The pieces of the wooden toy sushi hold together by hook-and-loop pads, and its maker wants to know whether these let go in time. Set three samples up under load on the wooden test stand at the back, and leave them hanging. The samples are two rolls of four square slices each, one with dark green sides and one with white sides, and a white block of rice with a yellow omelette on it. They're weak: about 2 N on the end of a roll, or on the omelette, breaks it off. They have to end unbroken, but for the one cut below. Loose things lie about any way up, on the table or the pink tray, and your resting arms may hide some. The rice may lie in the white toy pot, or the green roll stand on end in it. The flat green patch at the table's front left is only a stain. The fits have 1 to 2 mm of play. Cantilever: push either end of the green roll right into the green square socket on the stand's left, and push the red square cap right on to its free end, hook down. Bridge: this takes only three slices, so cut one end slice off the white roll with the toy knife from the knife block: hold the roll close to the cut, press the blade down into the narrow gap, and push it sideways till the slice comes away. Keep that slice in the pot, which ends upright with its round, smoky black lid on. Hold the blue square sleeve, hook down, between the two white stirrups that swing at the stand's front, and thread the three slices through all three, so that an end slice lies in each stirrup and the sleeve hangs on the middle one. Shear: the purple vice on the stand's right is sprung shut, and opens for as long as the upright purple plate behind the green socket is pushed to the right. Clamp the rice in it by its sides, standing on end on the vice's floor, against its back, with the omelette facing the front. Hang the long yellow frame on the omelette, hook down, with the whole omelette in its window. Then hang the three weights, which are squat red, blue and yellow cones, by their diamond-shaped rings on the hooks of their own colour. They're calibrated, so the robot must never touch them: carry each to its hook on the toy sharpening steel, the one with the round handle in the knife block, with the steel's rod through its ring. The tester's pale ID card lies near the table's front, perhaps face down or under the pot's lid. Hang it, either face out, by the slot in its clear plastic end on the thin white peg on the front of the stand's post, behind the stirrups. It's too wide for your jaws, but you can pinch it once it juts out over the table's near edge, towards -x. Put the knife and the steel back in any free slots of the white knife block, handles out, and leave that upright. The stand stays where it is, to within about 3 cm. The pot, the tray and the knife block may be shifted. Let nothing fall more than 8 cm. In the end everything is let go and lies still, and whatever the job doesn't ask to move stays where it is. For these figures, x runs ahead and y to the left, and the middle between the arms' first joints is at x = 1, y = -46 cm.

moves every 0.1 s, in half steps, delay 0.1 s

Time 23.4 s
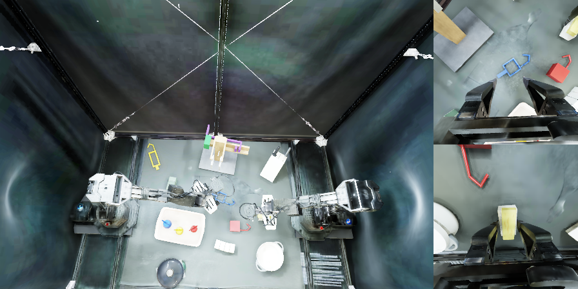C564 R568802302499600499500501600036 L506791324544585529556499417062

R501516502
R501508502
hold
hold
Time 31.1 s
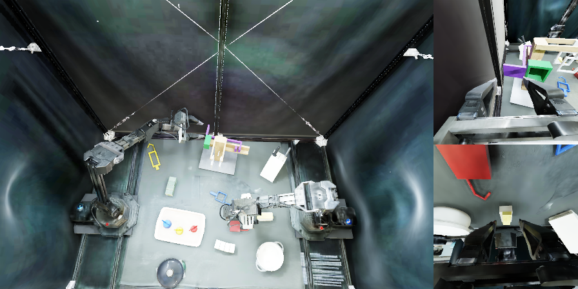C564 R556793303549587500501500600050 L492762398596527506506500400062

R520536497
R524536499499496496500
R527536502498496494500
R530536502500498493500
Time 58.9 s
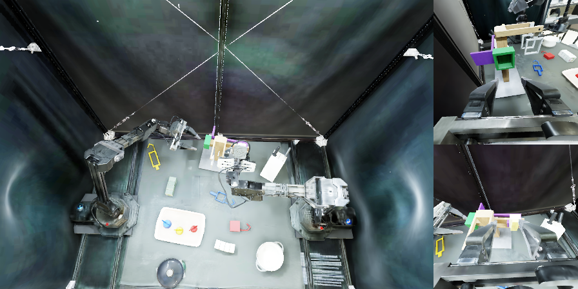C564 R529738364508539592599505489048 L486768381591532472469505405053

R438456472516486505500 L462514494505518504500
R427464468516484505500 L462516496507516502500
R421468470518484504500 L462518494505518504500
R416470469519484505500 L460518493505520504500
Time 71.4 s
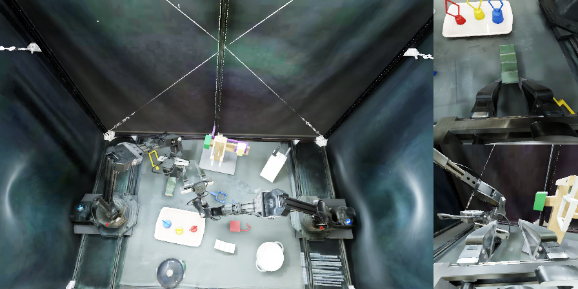C564 R477765354466487593594506535048 L452804346487571431402500519036

L503450510500490500500
L507452520501478502500
L516458533503466500500
L516462548504458499500
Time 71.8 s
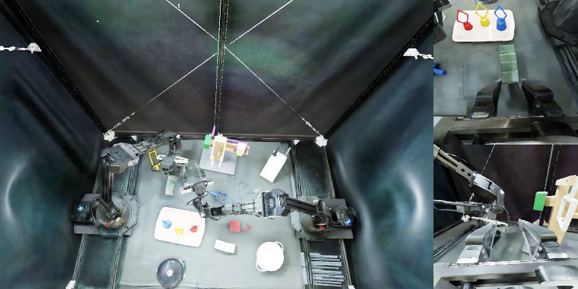C564 R477765354466487593594506535048 L453797346491571430401499512036

L519464554503454498500
L519466554505452496500
L520466555505452496500
L520464555506452498500
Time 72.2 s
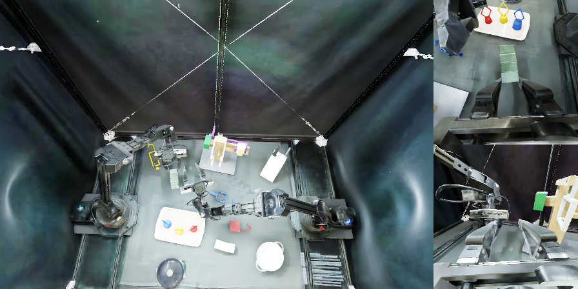C564 R477765354466487593594506535048 L455791353509572431401498485036

L521464557506452498500
L521462557506452498500
L521462560505452496500
L519460558505452496500
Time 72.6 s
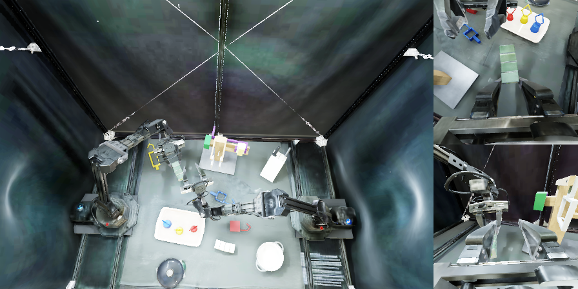C564 R477765354466487593594506535048 L458786361527573437409498459036

L518458559505452496500
L519454561505452496500
L518452559504452495500
L516452561504452495500
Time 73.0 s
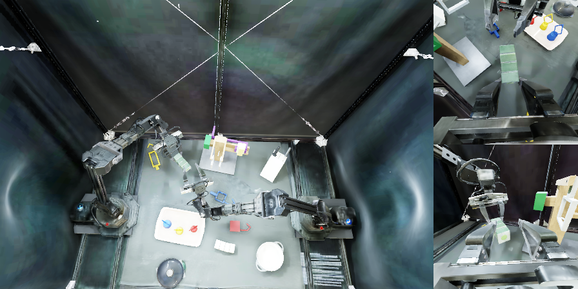C564 R477765354466487593594506535048 L461780368543574448424498435036

L515450562504452495500
L513448560504452495500
L512448559502452496500
L514446557504452495500
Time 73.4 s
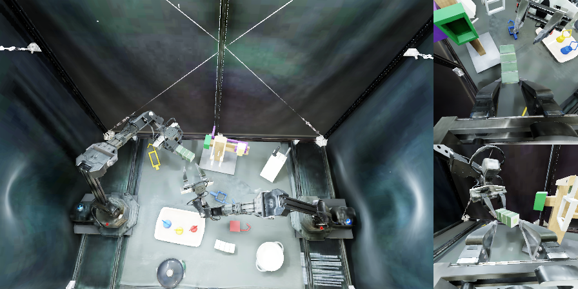C564 R477765354466487593594506535048 L463773376556573461445498417036

L514448555504454495500
L513448553504456495500
L512456546502462493500
L512460541502468493500
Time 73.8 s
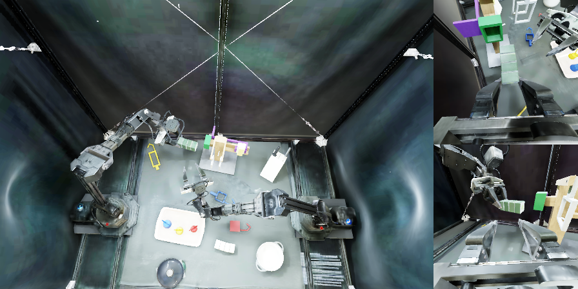C564 R477765354466487593594506535048 L466766382565573477468499405036

L506472531502478496500
L503482523502488496500
L502486516503494498500
L502488516503496498500
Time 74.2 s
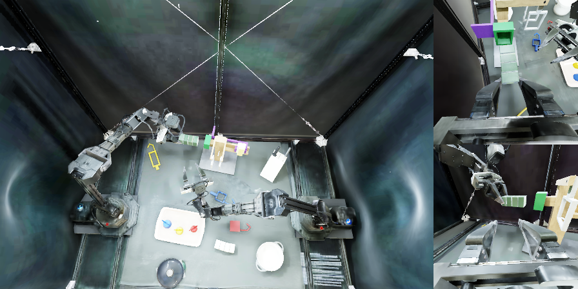C564 R477765354466487593594506535048 L467763385567572483477499403036

L501488514
L501488514
L501488514
L501488514
L501490514
L501492514
L501492512
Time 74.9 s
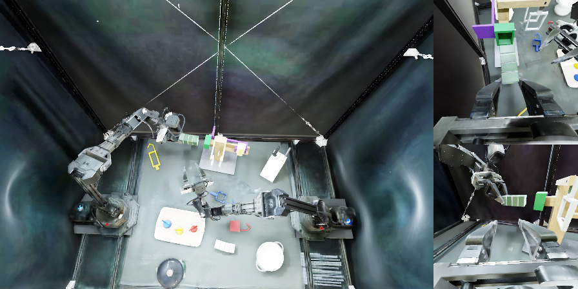C564 R477765354466487593594506535048 L467762386568572484478499402036

L500494507
L501496504
L501496504
L501496504
L500498503
L500498503
L500498503
L500498503
L500498503
L500498503
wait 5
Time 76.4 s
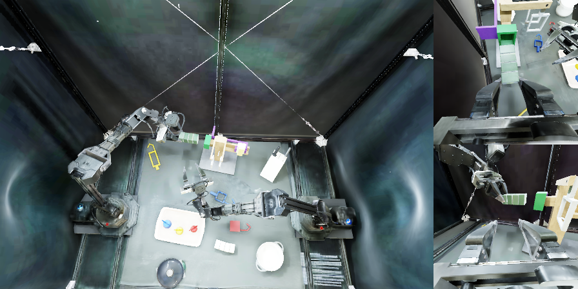C564 R477765354466487593594506535048 L467761387568572486479500402036

hold
L507502500
L516502498500502500500
L522504496498504501500
L527508492498506501500
L523514490497506502500
L521514491497506502500
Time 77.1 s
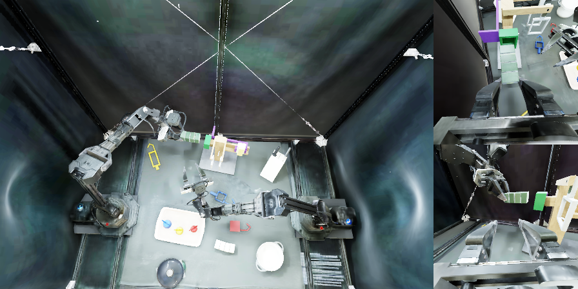C564 R477765354466487593594506535048 L469760387569571486479501402036

L520516493497504502500
L521514491497504502500
L523516490498506504500
L523514490498506504500
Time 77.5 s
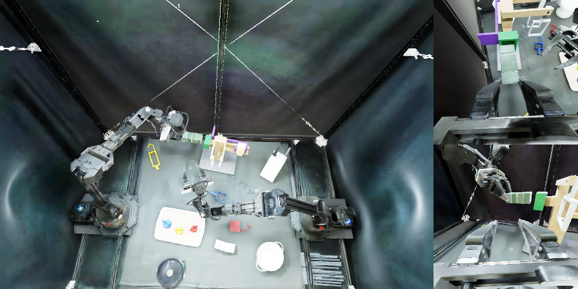C564 R477765354466487593594506535048 L472760387568571485478501403036

L517514492
L512514493
L508514497
L506514495
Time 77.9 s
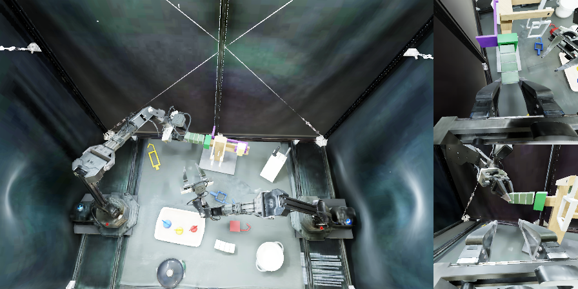C564 R477765354466487593594506535048 L473761386568572484476501403036

L505514494
L505514494
L505514494
L505514494
L505514494
L505510494
L504510495
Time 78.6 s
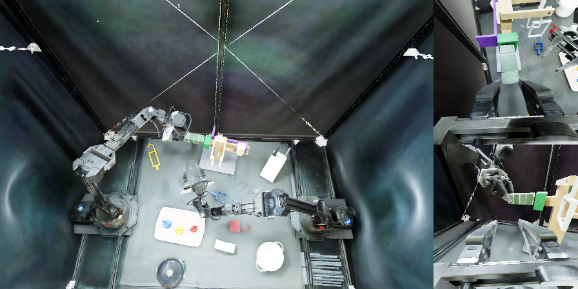C564 R477765354466487593594506535048 L474761386567572484476501403036

L504510495
L504510495
L504510495
L504510495
L503508498
L503506498
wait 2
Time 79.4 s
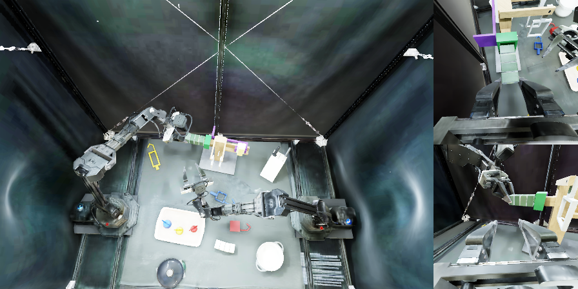C564 R477765354466487593594506535048 L474762386567572483475500403036

hold
L500500497
L503502498
L502502496
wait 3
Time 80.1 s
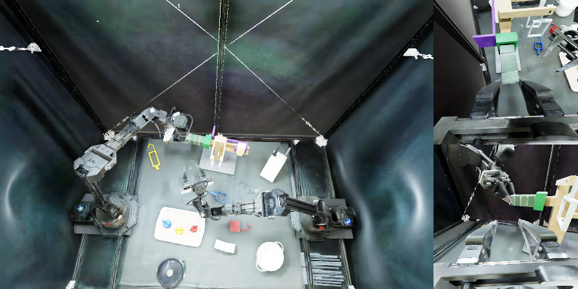C564 R477765354466487593594506535048 L475762385567572483475500403036

hold
hold
L498502497
L498502497
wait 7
L503496500
L507498500
L510496497
L514496495
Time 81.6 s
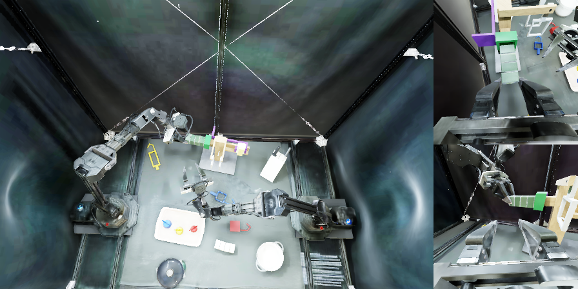C564 R477765354466487593594506535048 L475763385567573483475500403036

L510496497
L509496498
L509496498
L509496498
L509496498
L509496498
L509496498
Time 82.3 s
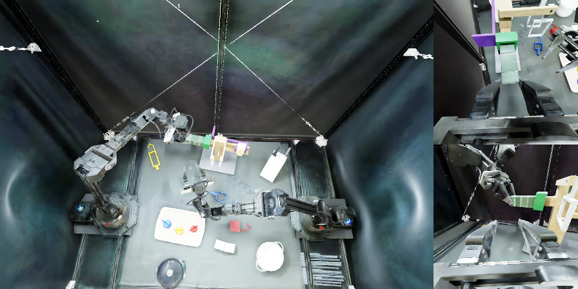C564 R477765354466487593594506535048 L475763385567573483476499403036

L508498497
L508498497
L506498498
L505498496
L505500496
L505500496
L505500496
L505500496
L505500496
L505500496
L505502496
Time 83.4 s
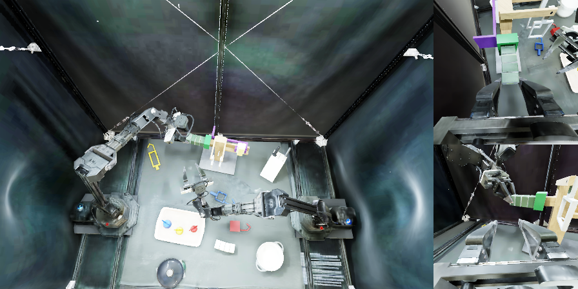C564 R477765354466487593594506535048 L476762385567572484476500403036

L503502498
L504502495
L504502495
L502502496
L502502496
L502502496
L502502496
L503502498
L503504498
L503504498
L500504497
L500504497
L500504497
L500504497
L505504496
L510504497
L515504493
L518502494
L521502494
L522502493
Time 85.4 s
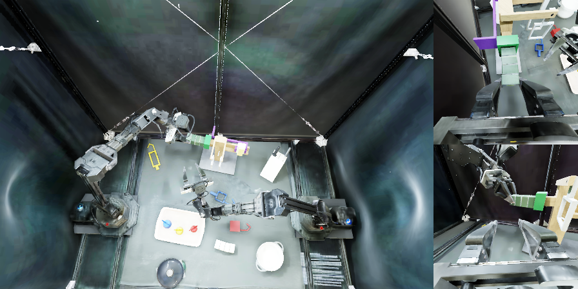C564 R477765354466487593594506535048 L477762385567572484476500403036

L521502491
L520500493
L520500493
L520498493
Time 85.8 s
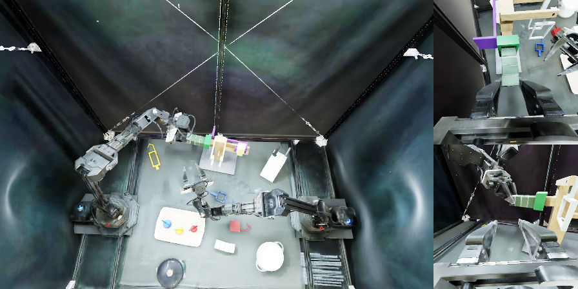C564 R477765354466487593594506535048 L477763385566573484477500403036

L520498493
L520500493
L520500493
L520500493
L518498491
L518498491
L518498491
L518498494
L518498494
L518498491
L518498491
L520498493
L520498493
L520498493
L520498493
L520498493
L520498493
L520498493
L520498493
L520498493
L514498495
L508498497
L503498498
L497498500
L493498500500500500500
L487500503
L488500504
L490498503
L490500503
L490498503
L490500503
L490498503
L490498503
L490498503
L490498503
L490498503
L490498503
L490498503
L491498504
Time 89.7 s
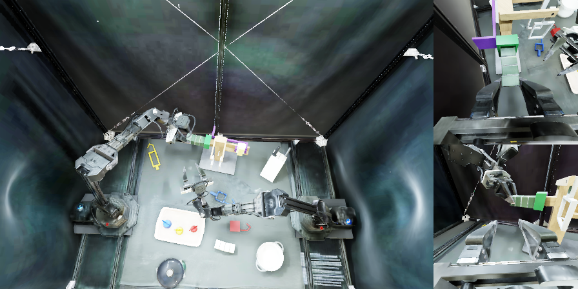C564 R477765354466487593594506535048 L477763385566573483476499403036

L489498506
L492498506
L492498506
L492498506
L492498506
L490498507
L490496507
L492496506
L493496508
L493498508
L493498508
L493498508
L493498508
L493498508
L495498506
L495500506
